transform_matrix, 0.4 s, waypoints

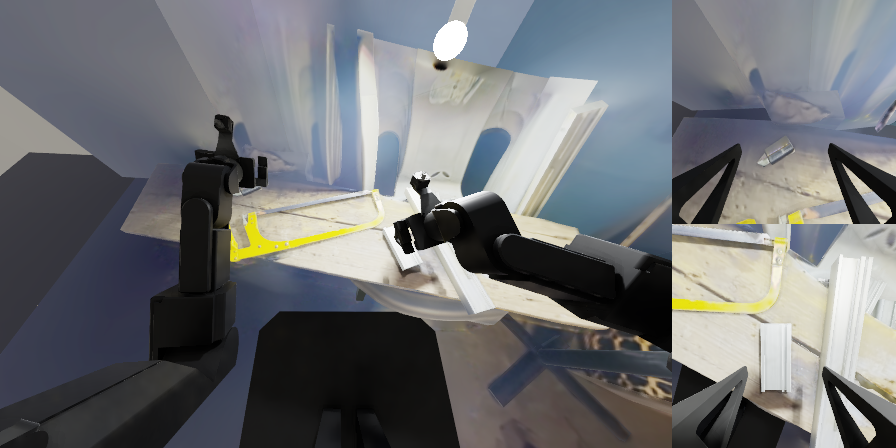R 428 -149 76, 32 11 -94, 33 -95 1, 86. L 599 266 124, 83 10 -55, 0 -99 -17, 99. Base. Camera 217 24 484, 50 2 -87, 0 -100 -2
right matrix: 0.888 0.326 0.325 0.428 0.308 -0.945 0.107 -0.149 0.342 0.005 -0.940 0.076; gripper: 0.086
left matrix: 0.563 0.003 0.827 0.599 -0.135 -0.986 0.095 0.266 0.816 -0.166 -0.554 0.124; gripper: 0.099
base: 0.000 0.000 0.000

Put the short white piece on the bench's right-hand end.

right matrix: 0.889 0.332 0.316 0.419 0.309 -0.943 0.122 -0.138 0.338 -0.011 -0.941 0.056; gripper: 0.087
left matrix: 0.562 0.002 0.827 0.599 -0.136 -0.986 0.094 0.266 0.816 -0.165 -0.554 0.125
